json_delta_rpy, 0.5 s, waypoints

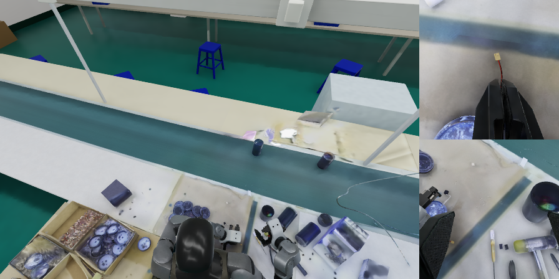R 164 -273 176, 73 33 -60, 39 -92 -4, 82. L 129 -157 17, -15 -60 -78, -98 22 3, 1. Camera -103 -54 1101, 65 2 -76, 1 -100 -3

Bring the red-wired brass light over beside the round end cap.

{"right": {"position": {"x": 0.0, "y": 0.0, "z": 0.1}}, "left": {"position": {"x": 0.4, "y": -5.8, "z": -5.5}, "rotation": {"roll": -0.7, "pitch": -0.9, "yaw": -2.0}, "grip": 0.00}}
